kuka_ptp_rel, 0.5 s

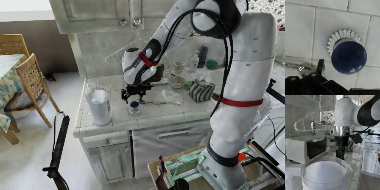R joints 15 16 12 -131 -5 148 31, 473 249 290, -1 1 -100, 1 100 1, 84. Camera -216 437 925, 73 -26 -63, -34 -94 0

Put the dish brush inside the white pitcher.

PTP_REL {A1 0.36, A2 1.97, A3 -0.59, A4 -0.02, A5 -0.38, A6 2.17, A7 0.52}
GRIP(84.0)
